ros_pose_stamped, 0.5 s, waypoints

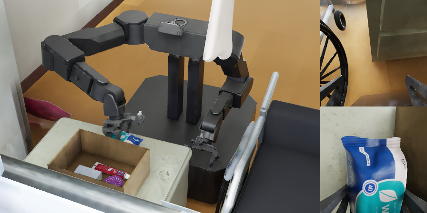R 578 -55 46, 26 23 -94, 96 -3 26, 71. L 348 174 -198, 76 -7 -65, -9 -100 0, 99. Base. Camera 1780 564 1230, -74 -29 -61, -36 93 0
right_pose: {position: {x: 0.5777, y: -0.0547, z: 0.0460}, orientation: {x: 0.695, y: 0.698, z: 0.175, w: 0.013}}
right_gripper: {position: 0.0707}
left_pose: {position: {x: 0.3484, y: 0.1738, z: -0.1980}, orientation: {x: 0.906, y: -0.043, z: 0.421, w: 0.018}}
left_gripper: {position: 0.0989}
base: {forward: 0.0000, left: 0.0000, turn_left: 0.000}

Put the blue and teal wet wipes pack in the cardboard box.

right_pose: {position: {x: 0.5795, y: -0.0529, z: 0.1647}, orientation: {x: 0.689, y: 0.700, z: 0.188, w: 0.018}}
right_gripper: {position: 0.0635}
